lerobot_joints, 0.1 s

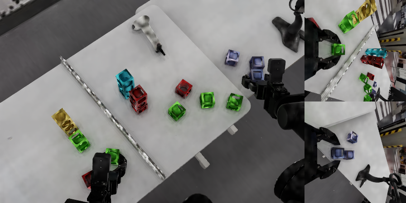R joints 16 -40 -5 -69 -62 11 -16, 326 -655 -18, 54 -45 -71, -64 -77 0, 68. L joints -21 27 -57 -94 34 36 9, 424 -32 25, 49 -50 -71, -71 -70 0, 44. Camera 153 16 1167, 28 -23 -93, -64 -77 0
{"right_j1.pos": 16.0, "right_j2.pos": -39.5, "right_j3.pos": -5.3, "right_j4.pos": -69.0, "right_j5.pos": -62.0, "right_j6.pos": 10.8, "right_j7.pos": -15.6, "right_grip.pos": 71, "left_j1.pos": -20.9, "left_j2.pos": 26.7, "left_j3.pos": -57.1, "left_j4.pos": -94.1, "left_j5.pos": 33.6, "left_j6.pos": 36.0, "left_j7.pos": 8.8, "left_grip.pos": 46}

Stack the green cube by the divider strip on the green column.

{"right_j1.pos": 22.1, "right_j2.pos": -40.6, "right_j3.pos": -8.2, "right_j4.pos": -76.7, "right_j5.pos": -64.4, "right_j6.pos": 11.8, "right_j7.pos": -18.8, "right_grip.pos": 71, "left_j1.pos": -20.3, "left_j2.pos": 27.6, "left_j3.pos": -55.0, "left_j4.pos": -99.6, "left_j5.pos": 36.6, "left_j6.pos": 40.3, "left_j7.pos": 12.5, "left_grip.pos": 0}
